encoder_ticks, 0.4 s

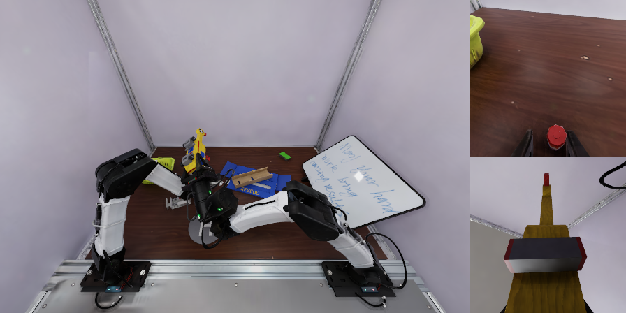R joints 79 136 97 79 52 104, 235 138 310, 86 32 40, 0 79 -62, 44. L joints -40 118 54 20 -47 -34, 421 214 28, 85 26 -47, 28 -96 -2, 30. Camera -171 0 651, 78 1 -63, 0 -100 -1
2953,3591,3146,2946,2642,3236,44,1598,3395,2668,2279,1510,1665,30

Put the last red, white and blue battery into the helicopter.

2953,3591,3146,2946,2642,3236,0,1598,3395,2668,2281,1510,1665,0
